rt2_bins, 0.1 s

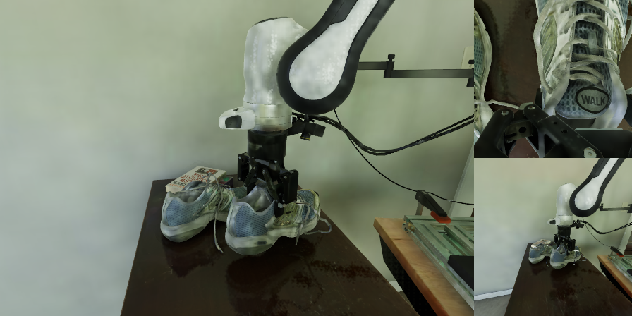R 444 -125 103, 1 -1 -100, -68 73 -1, 77. Camera 468 382 393, 6 -94 -34, -100 -6 0

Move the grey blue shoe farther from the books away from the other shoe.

0 128 128 128 128 128 128 147
